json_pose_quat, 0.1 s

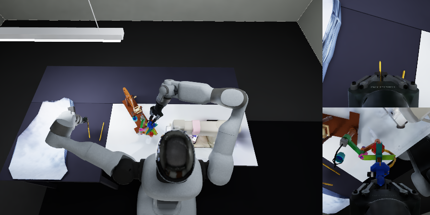R 334 119 350, -32 37 -87, -71 -70 -3, 19. L 452 654 107, 37 -1 -93, 25 -96 11, 3. Camera -170 42 1427, 50 1 -87, 1 -100 0
{"right": {"position": [0.334, 0.119, 0.350], "rotation": [0.111, -0.895, 0.368, 0.226], "gripper": 0.019}, "left": {"position": [0.452, 0.654, 0.107], "rotation": [0.030, 0.973, 0.133, 0.185], "gripper": 0.003}}

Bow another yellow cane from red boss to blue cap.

{"right": {"position": [0.339, 0.123, 0.351], "rotation": [0.095, -0.919, 0.303, 0.234], "gripper": 0.000}, "left": {"position": [0.443, 0.618, 0.139], "rotation": [0.066, 0.958, 0.136, 0.245], "gripper": 0.000}}
